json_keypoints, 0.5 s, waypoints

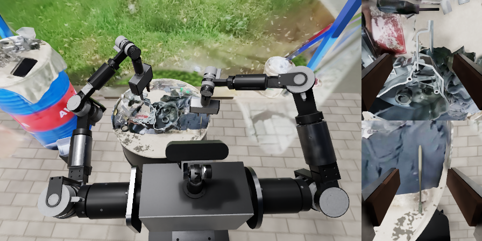R 487 -88 100, 31 -4 -95, -12 -99 0, 43. L 592 225 162, 10 -1 -99, 88 -47 9, 58. Camera -214 43 1019, 59 -1 -81, -3 -100 -1
{"right": {"points": [449.2, -83.1, 214.0, 490.5, -57.1, 100.0, 482.7, -119.4, 100.2]}, "left": {"points": [579.9, 225.7, 281.0, 626.1, 206.8, 165.2, 557.8, 243.2, 158.1]}}

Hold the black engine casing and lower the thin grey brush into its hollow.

{"right": {"points": [455.1, -82.7, 205.1, 489.7, -59.4, 89.3, 482.3, -113.9, 89.2]}, "left": {"points": [580.9, 226.0, 273.5, 626.9, 207.3, 157.6, 559.0, 243.4, 150.6]}}
